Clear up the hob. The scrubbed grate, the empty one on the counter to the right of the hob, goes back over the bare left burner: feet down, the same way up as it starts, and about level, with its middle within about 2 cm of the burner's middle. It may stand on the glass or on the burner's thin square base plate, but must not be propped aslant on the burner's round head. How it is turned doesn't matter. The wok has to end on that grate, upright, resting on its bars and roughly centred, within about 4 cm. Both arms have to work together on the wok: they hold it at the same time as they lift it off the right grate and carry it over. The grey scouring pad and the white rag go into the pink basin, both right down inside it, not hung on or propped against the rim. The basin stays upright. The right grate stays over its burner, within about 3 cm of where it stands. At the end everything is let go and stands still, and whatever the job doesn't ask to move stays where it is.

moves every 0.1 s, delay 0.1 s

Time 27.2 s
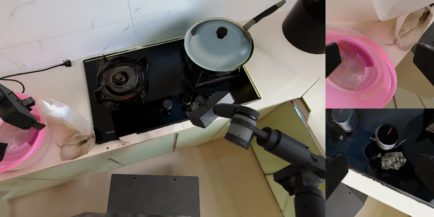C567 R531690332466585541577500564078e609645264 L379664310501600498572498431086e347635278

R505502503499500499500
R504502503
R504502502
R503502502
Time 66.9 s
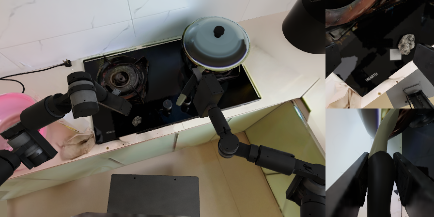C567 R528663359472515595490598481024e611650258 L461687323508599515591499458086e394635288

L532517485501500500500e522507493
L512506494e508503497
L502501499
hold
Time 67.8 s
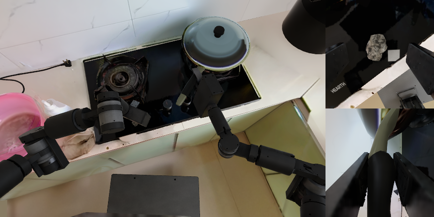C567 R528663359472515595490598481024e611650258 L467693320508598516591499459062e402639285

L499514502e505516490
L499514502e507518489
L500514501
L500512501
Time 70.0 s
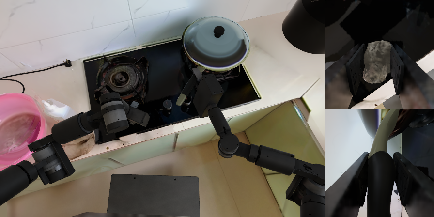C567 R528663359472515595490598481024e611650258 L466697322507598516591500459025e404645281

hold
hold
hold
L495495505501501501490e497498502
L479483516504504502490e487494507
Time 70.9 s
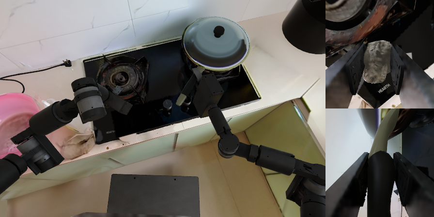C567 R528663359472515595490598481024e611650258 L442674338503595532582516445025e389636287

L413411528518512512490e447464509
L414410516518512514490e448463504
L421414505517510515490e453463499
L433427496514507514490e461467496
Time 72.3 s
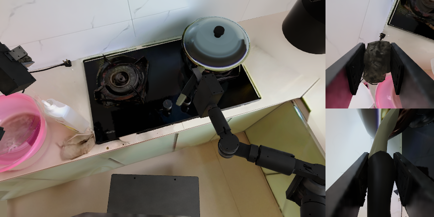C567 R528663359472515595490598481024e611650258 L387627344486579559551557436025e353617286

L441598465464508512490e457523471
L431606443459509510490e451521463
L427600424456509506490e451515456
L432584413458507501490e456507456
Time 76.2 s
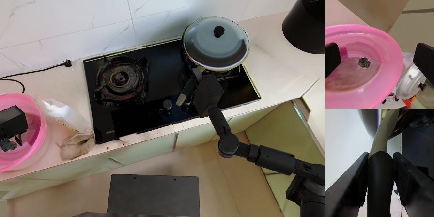C567 R528663359472515595490598481024e611650258 L361662280464587465448450431086e333612275

hold
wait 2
L514507496496505497500e509506507
L544521483487516492500e527520521
L562527470482523489500e542530528
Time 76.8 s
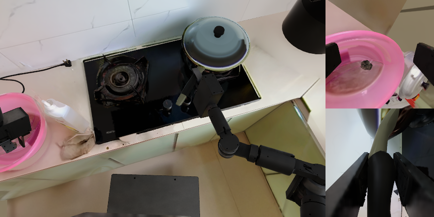C567 R528663359472515595490598481024e611650258 L369665276464585462438448442086e337614278

L549519472486519491500e535524520
L521508487494508496500e515510508
L504501498
hold
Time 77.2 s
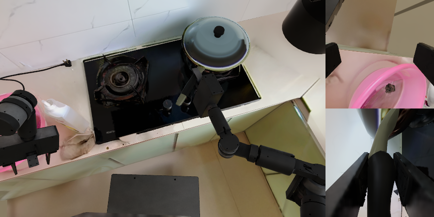C567 R528663359472515595490598481024e611650258 L382671269464583457425446461086e348621284

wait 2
L502503502e501502500
L506508508504500499500e504506501
L512515516509499499500e508511502
L517520523512499499500e513516503
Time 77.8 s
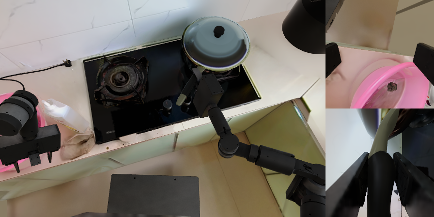C567 R528663359472515595490598481024e611650258 L384674273465585462425450457086e350624284

L522522527514499497500e516520502
L527523529515498496500e517521501
L529521530515497496500e519521501
L530518529515497495500e519522499
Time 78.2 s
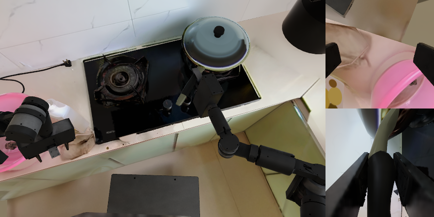C567 R528663359472515595490598481024e611650258 L396683285471594481424465445086e356632285

L529514526514497495500e517520498
L525510522512497495500e514517498
L519507516509497496500e510513497
L511504509505498497500e506508498
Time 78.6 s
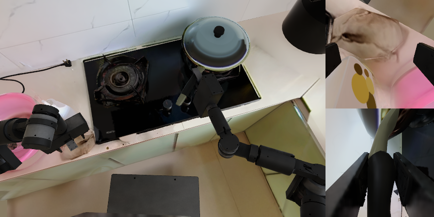C567 R528663359472515595490598481024e611650258 L406688294478598497425482436087e362639284

L504501503e502503499
hold
hold
hold
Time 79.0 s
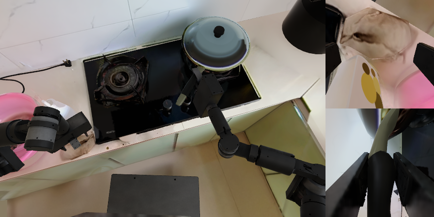C567 R528663359472515595490598481024e611650258 L407688295480598499425484436087e364641283

hold
L500506500
L500512500
L500514500e507520490
L500514500e509524488
L501514499
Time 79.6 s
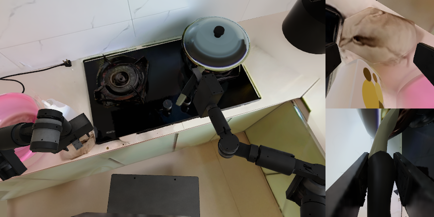C567 R528663359472515595490598481024e611650258 L408694295480598499425484436087e364646280

L500513500
L500509500e505514492
L500506500e508515491
L501506499
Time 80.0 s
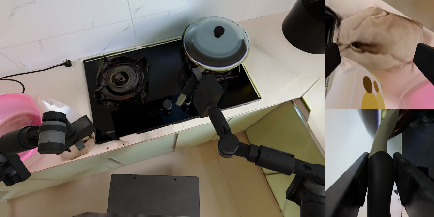C567 R528663359472515595490598481024e611650258 L408698295480598499425484436087e366651277

L500506499
L499502500500500501460
L500499500500500500460e507507496
L500498500500500500460e507508495
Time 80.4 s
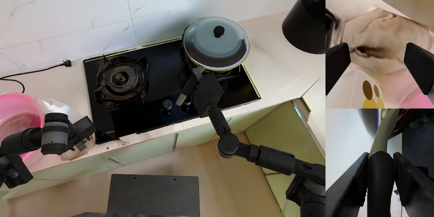C567 R528663359472515595490598481024e611650258 L408699295480598499425484436051e367653276

L500497500500500500460
L500495500500500500467
L500495500500500500472
L500494500500500500473
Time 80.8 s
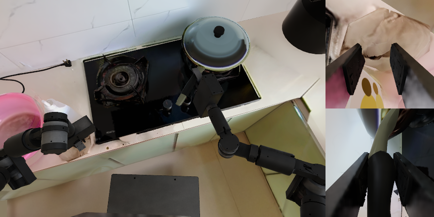C567 R528663359472515595490598481024e611650258 L408698295480598499425484436028e368654276

L500493500500500500473
L500493500
L500493500
L500490500
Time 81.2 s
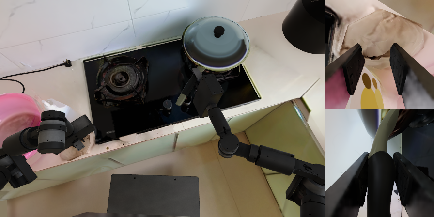C567 R528663359472515595490598481024e611650258 L408695295480598499425484436028e369653277

L500487500
L500486500
L500487500
L500493500e496490506
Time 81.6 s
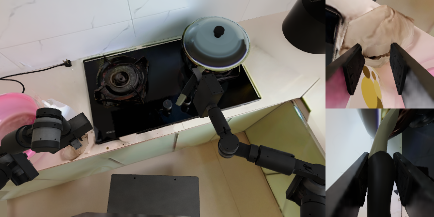C567 R528663359472515595490598481024e611650258 L408689295480598499425484436028e371651278

Le494492504
hold
hold
hold
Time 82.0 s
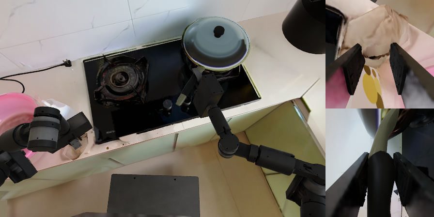C567 R528663359472515595490598481024e611650258 L408688295480598499425484436028e370649280

hold
L499498500499502500490e498497502
L496493497496509501490e495489506
L491486494493516503490e491479511
L486479491490521504490e488470514
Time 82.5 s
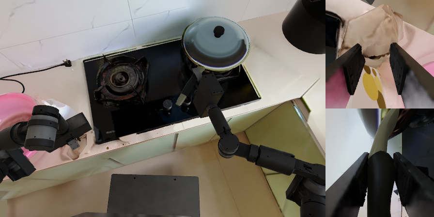C567 R528663359472515595490598481024e611650258 L406685293478597496417479448028e368644282

L482474488487524503490e485464514
L479472484485524503490e484461512
L478470483486522503490e485461510
L481472482486519502490e487465507
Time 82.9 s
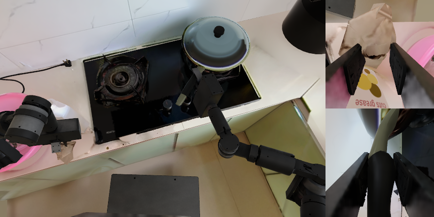C567 R528663359472515595490598481024e611650258 L397673287469594486407467487028e362630287

L485478486489514502490e490472504
L491487491494507501490e494483502
L497495497e497494500
hold
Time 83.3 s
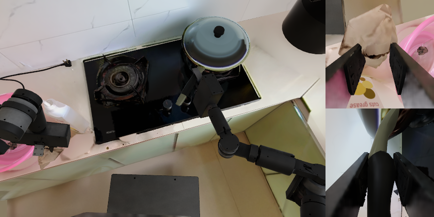C567 R528663359472515595490598481024e611650258 L393667283465591480407464503027e359621289

hold
hold
hold
L494494503500499499490e492495498
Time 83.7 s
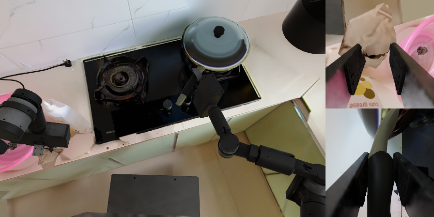C567 R528663359472515595490598481024e611650258 L393667283465591480407464503027e356619288

L478480511502496496490e474482492
L462464518504493493490e456469482
L455454518507491492490e450463474
L460455512508493492490e457467471
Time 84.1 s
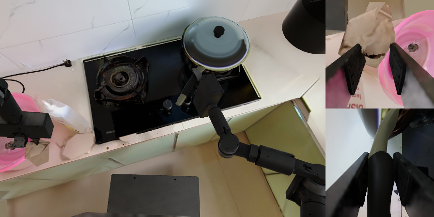C567 R528663359472515595490598481024e611650258 L380654290475595483404474493027e345611283

L473469507507496494490e472479478
L489488502503498498490e489492490
L498498500
hold
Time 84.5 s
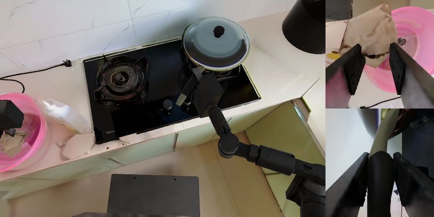C567 R528663359472515595490598481024e611650258 L372646292480597487403479488027e335604277

hold
hold
hold
L499505506500493497490e496505497
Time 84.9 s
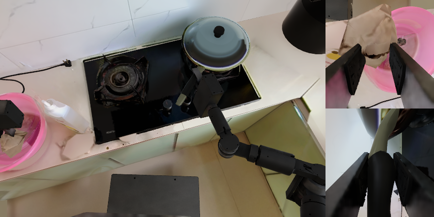C567 R528663359472515595490598481024e611650258 L372646292480597487403479488027e334606276

L493521523501475492490e488519489
L475540540502456490490e481532479
L447554545502444493490e477537469
L421560535502443499490e477533465
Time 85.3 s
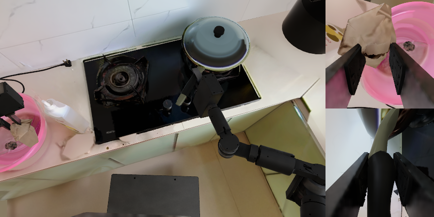C567 R528663359472515595490598481024e611650258 L362661307502599485424492435027e329614270

L413553518501453504490e481524467
L437535504500471505490e489513479
L475514498500490503490e496505492
L495503498
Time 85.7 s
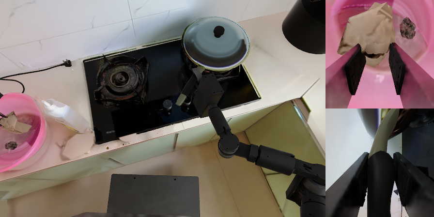C567 R528663359472515595490598481024e611650258 L336676312504599488463490408026e323622260

L500500500
hold
hold
L500506500
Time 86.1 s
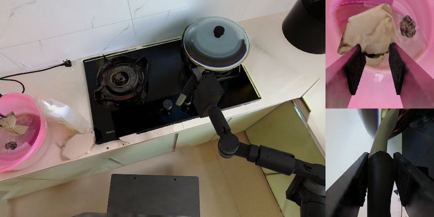C567 R528663359472515595490598481024e611650258 L336676312504599488463490408026e323623260

L500511500
L500512500
L500511500
L500510500
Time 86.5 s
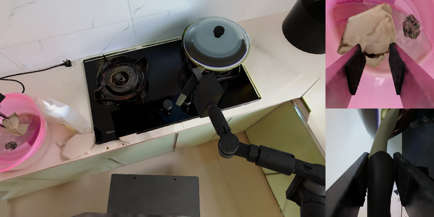C567 R528663359472515595490598481024e611650258 L336680313504599488463491408026e322624259

L500509500
L500507500
L500504500500500500540
L499502500500500500539
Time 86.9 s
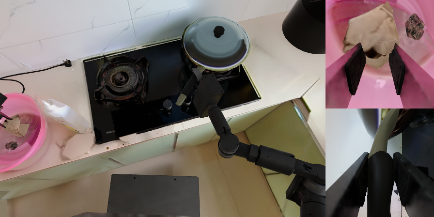C567 R528663359472515595490598481024e611650258 L336683313504599488463491408040e322625258

L500501499499500500525
hold
hold
hold
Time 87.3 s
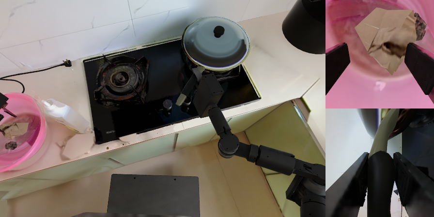C567 R528663359472515595490598481024e611650258 L336684312504599488463490408065e323625259

L500494500500500500522
L500488500500500500522
L500486501500500500505
L500486501
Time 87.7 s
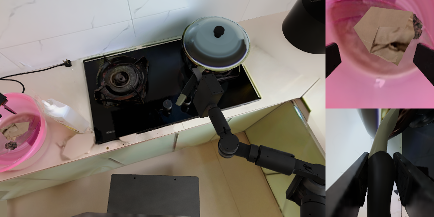C567 R528663359472515595490598481024e611650258 L336680313504599488463490408086e323624259

L500486500
L500492500
hold
hold
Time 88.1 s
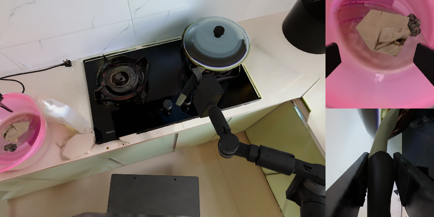C567 R528663359472515595490598481024e611650258 L336676313504599488463490408086e323622260

hold
hold
hold
hold
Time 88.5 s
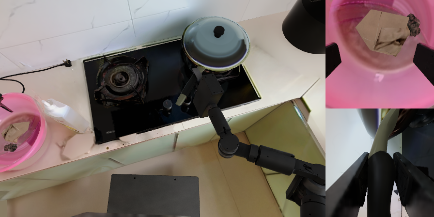C567 R528663359472515595490598481024e611650258 L336676313504599488463490408086e324623262

hold
L512499516505501501500e504503505
L546493556519505501500e516508519
L592475595534510498500e530511534
L634444606544514493500e543509544
L588458558527510494500e527504526
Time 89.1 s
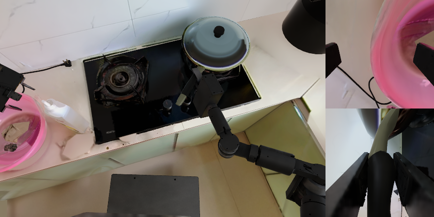C567 R528663359472515595490598481024e611650258 L374664346510594532453533418086e334625271

L593442541526511490500e528501524
L626414540534514484500e539498530
L598429519525512487500e530497521
L538471503510505495500e512498508
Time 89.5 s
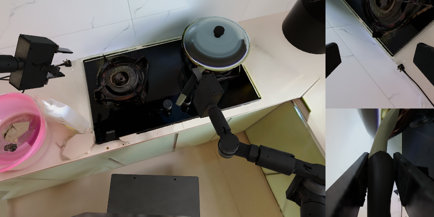C567 R528663359472515595490598481024e611650258 L417636358535572560451569447086e347626281

L506495501
hold
hold
hold
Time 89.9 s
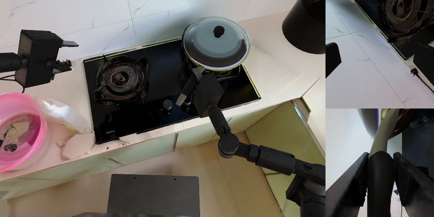C567 R528663359472515595490598481024e611650258 L418634358535570562451570448086e350627283

L507504501500501499500e502503501
L527513504502503497500e509512502
L550524505504505495500e518523502
L571530500506508492500e525532501
L585530491507511490500e529537498
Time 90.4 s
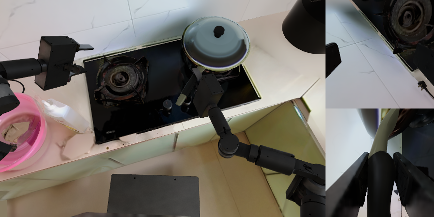C567 R528663359472515595490598481024e611650258 L438643359545563563453577456086e356634283

L588524481507512489500e531536495
L583516472506513488500e529533492
L566509471505511489500e523527491
L540504480503506493500e514516494
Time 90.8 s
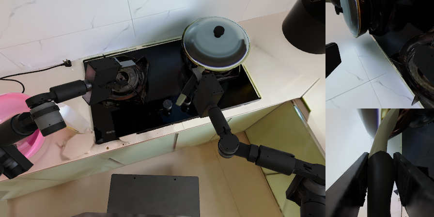C567 R528663359472515595490598481024e611650258 L472650348566548558461588471086e366646281

L514501492501502498500e505505498
L502500499
hold
hold
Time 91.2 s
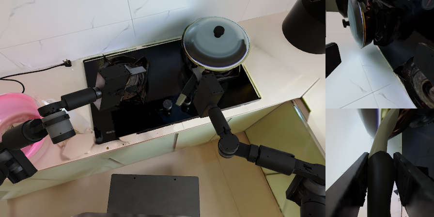C567 R528663359472515595490598481024e611650258 L476651345568547557462588472086e369650279

hold
L501500501e500500500
L505500502500501498500e501501499
L510501502500501495500e502503498
L515502503499501493500e504505498
L519503504499501492500e506506497
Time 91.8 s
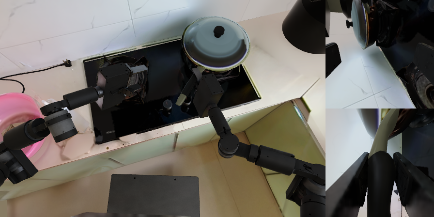C567 R528663359472515595490598481024e611650258 L480651346571542556468591473086e370651279

L521503504499502491500e506507497
L523504504500503489500e507508496
L525504503499502488500e507509495
L524505502499502487500e509509495
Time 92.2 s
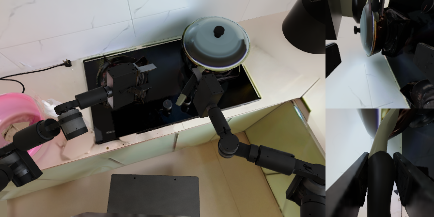C567 R528663359472515595490598481024e611650258 L489652348579531553482594471086e373654277

L525504501499504486500e509510494
L524505498499504486500e510509494
L523504496499504485500e510510493
L520505493499504486500e510510492
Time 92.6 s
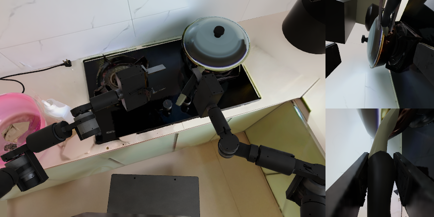C567 R528663359472515595490598481024e611650258 L500654347587513548501596470087e377658274

L518505491499504486500e510509492
L516505489500505486500e510509492
L513504486499505486500e509508493
L510504485498505487500e509507493
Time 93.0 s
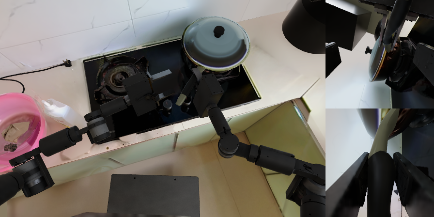C567 R528663359472515595490598481024e611650258 L506656342591495541520593468087e381662270

L508504484499505488500e509507493
L506504483500505489500e509507493
L504503484499505489500e508506493
L503502484499505491500e507505494
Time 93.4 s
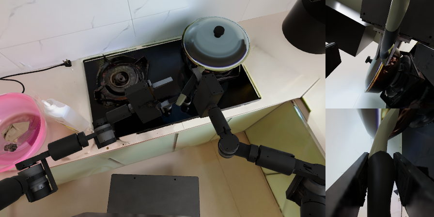C567 R528663359472515595490598481024e611650258 L509657335592480534533587464087e384665267

L501502486499504493500e505504495
L501502489500503494500e505503496
L500502492500502495500e504502497
L500500495e501501498
